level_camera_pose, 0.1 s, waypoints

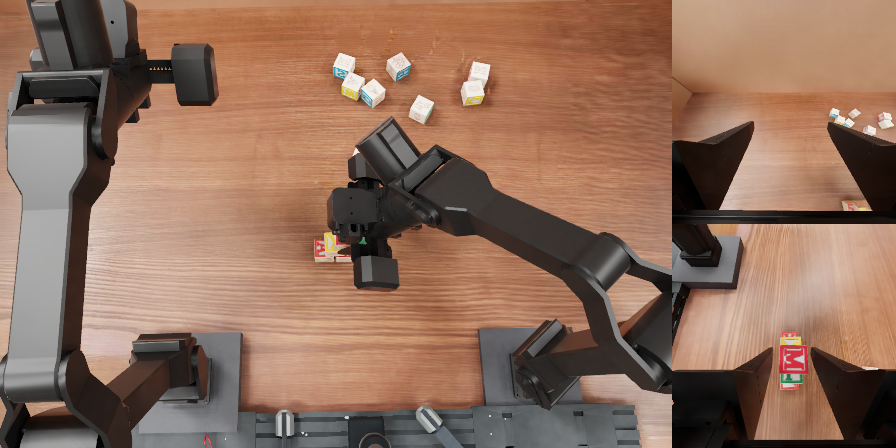R 6 801 246, -56 83 -2, -4 0 100, 44. L -226 579 395, 0 65 76, 100 0 0, 86. Camera 894, -1 95 31, 100 1 0
R502700312444583498496500600044 L444645349500565576600500500086

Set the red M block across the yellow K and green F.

R502693312444583497496500600045
